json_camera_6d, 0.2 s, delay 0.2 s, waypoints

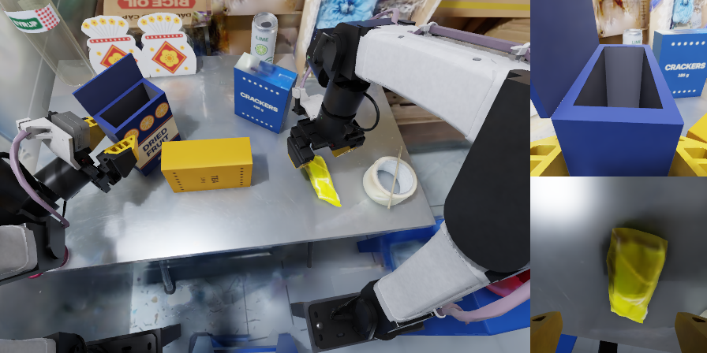R 107 -41 554, -8 52 85, 92 -28 26, 73. L -252 -74 476, 53 -71 47, 84 53 -15, 50. Camera 551, 9 -41 -91
{"right": {"position": [0.107, -0.041, 0.554], "rotation": [-0.376, -0.805, 0.459, 0.923, -0.284, 0.259], "gripper": 0.073}, "left": {"position": [-0.252, -0.074, 0.476], "rotation": [0.140, -0.470, -0.872, 0.836, 0.528, -0.151], "gripper": 0.050}}

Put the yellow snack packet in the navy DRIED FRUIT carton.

{"right": {"position": [0.116, -0.041, 0.561], "rotation": [-0.359, -0.789, 0.500, 0.932, -0.276, 0.234], "gripper": 0.074}, "left": {"position": [-0.254, -0.075, 0.476], "rotation": [0.143, -0.468, -0.872, 0.842, 0.521, -0.141], "gripper": 0.040}}
